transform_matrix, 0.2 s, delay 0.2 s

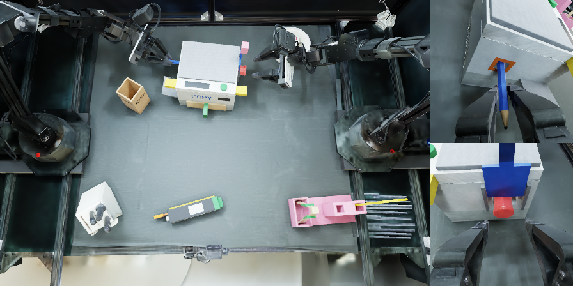R 207 -131 92, 10 86 -50, 99 -12 0, 42. L 241 129 74, -32 -85 -41, -88 11 46, 10. Camera -236 -4 906, 25 0 -97, -1 -100 0
right matrix: 0.061 0.993 0.103 0.207 0.499 -0.119 0.858 -0.131 0.864 -0.001 -0.503 0.092; gripper: 0.042
left matrix: 0.344 -0.882 -0.322 0.241 -0.513 0.111 -0.851 0.129 0.787 0.458 -0.414 0.074; gripper: 0.010

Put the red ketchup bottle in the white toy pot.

right matrix: 0.061 0.993 0.102 0.205 0.499 -0.119 0.858 -0.116 0.865 -0.001 -0.503 0.084; gripper: 0.043
left matrix: 0.345 -0.882 -0.322 0.241 -0.513 0.110 -0.851 0.129 0.786 0.459 -0.414 0.074; gripper: 0.000
